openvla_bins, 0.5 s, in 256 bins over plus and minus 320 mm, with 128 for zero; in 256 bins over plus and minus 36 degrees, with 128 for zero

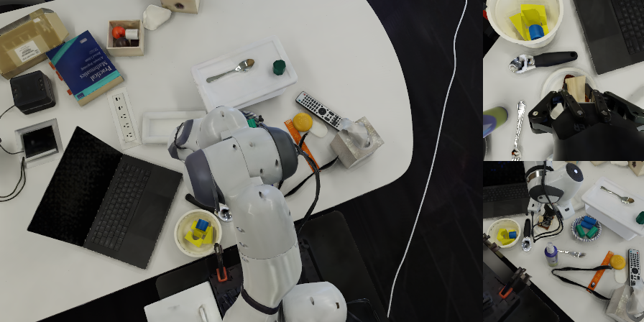R -130 49 1451, -26 54 80, -80 -58 13, 46. Camera 1443, -1 -27 -96

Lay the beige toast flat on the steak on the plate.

128 128 128 128 128 128 33
